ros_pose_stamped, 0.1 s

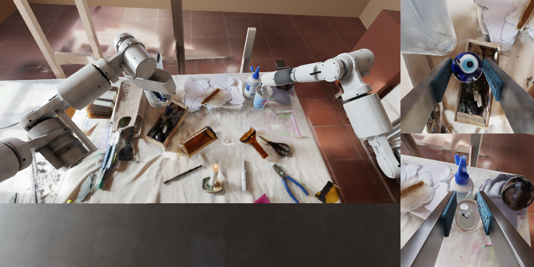R 679 -279 164, 69 19 -70, 26 -96 0, 27. L 610 159 133, 32 -11 -94, -29 -96 1, 41. Base. Head 0 58. Camera 61 2 719, 53 0 -85, 0 -100 -1
right_pose: {position: {x: 0.6794, y: -0.2790, z: 0.1644}, orientation: {x: -0.914, y: -0.123, z: -0.384, w: 0.050}}
right_gripper: {position: 0.0269}
left_pose: {position: {x: 0.6098, y: 0.1592, z: 0.1332}, orientation: {x: 0.975, y: -0.142, z: 0.171, w: 0.029}}
left_gripper: {position: 0.0409}
base: {forward: 0.0000, left: 0.0000, turn_left: 0.000}
head: {pan: 0.000, tilt: 1.010}

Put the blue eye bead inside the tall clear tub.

right_pose: {position: {x: 0.6798, y: -0.2802, z: 0.1793}, orientation: {x: -0.914, y: -0.122, z: -0.384, w: 0.050}}
right_gripper: {position: 0.0265}
left_pose: {position: {x: 0.6086, y: 0.1595, z: 0.1481}, orientation: {x: 0.975, y: -0.142, z: 0.169, w: 0.028}}
left_gripper: {position: 0.0336}
